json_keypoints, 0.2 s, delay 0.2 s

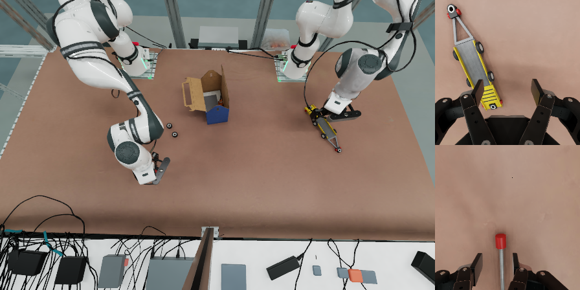R 687 -297 85, -3 -13 -99, 92 -38 2, 43. L 434 557 154, 9 10 -99, 12 -99 -9, 75. Camera 839 28 932, -32 0 -95, -2 100 1
{"right": {"points": [691.7, -282.1, 204.2, 658.4, -285.2, 84.7, 716.6, -309.3, 85.7]}, "left": {"points": [423.3, 544.0, 272.4, 439.6, 509.5, 149.0, 428.5, 603.6, 158.0]}}

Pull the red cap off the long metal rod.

{"right": {"points": [693.2, -281.8, 192.4, 658.1, -286.2, 73.5, 717.0, -308.2, 73.6]}, "left": {"points": [399.9, 593.8, 250.1, 428.9, 554.1, 129.1, 403.4, 653.8, 134.1]}}
